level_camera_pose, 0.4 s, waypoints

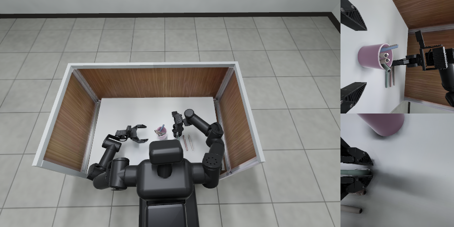R 73 1380 506, -1 99 -15, 97 5 23, 24. L -166 1301 496, 93 31 18, 19 0 -98, 108. Camera 1400, 0 89 46, 100 0 0
R518845377499599485597505523024 L458825374593531518519500402108

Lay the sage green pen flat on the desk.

R518843376498599485597505523029
